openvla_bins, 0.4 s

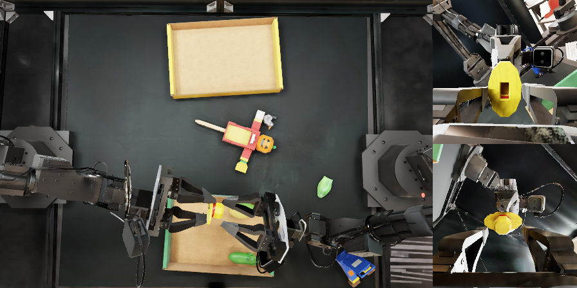R 21 133 613, -97 -22 -11, -2 51 -86, 53. L -17 124 614, 97 22 11, -25 82 51, 37. Camera 847, 0 -7 -100

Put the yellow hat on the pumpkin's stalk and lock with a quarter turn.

122 127 128 128 128 128 198 128 128 128 128 128 128 100
